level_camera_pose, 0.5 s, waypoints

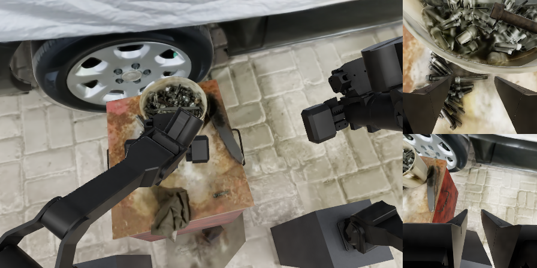R 255 553 270, -19 87 46, 92 0 38, 20. L -80 728 249, -5 89 45, 100 2 7, 67. Camera 759, 0 93 36, 100 0 0
R564638317481587546592500538020 L480682312495589545600502507067

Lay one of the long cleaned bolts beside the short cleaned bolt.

L481685313495589545600503507066
